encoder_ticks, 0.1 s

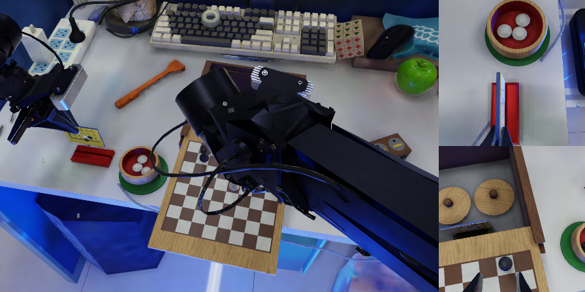R joints 45 109 93 -46 36 51, 400 -54 162, 66 -16 -74, -26 -97 -2, 23. L joints 8 133 120 -83 33 105, 440 282 93, -3 -57 -82, -100 5 0, 3. Camera 75 -28 605, 57 8 -82, 13 -99 0
2562,3293,3112,1520,2459,2627,23,2143,3565,3418,1098,2425,3241,3

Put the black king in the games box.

2549,3319,3089,1565,2454,2611,24,2143,3565,3418,1098,2425,3241,0
